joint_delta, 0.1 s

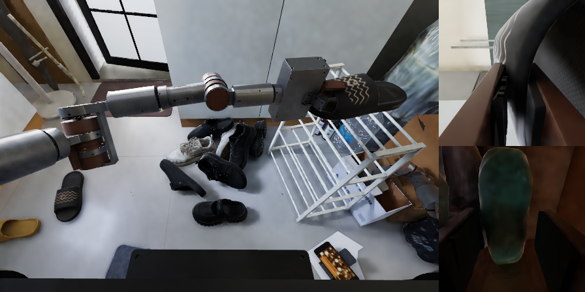R joints -80 55 105 -33 53 49 -151, 633 -662 54, 31 6 -95, 89 33 31, 34. L joints -148 -99 164 -63 112 -4 -75, 554 -273 673, 17 -98 -5, -1 5 -100, 9. Torso joints 54. Base. Camera 153 -1 990, 59 1 -81, 0 -100 0

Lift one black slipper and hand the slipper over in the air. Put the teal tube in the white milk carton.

R499499500497500502502508 L500500500500500500500491 B500500500
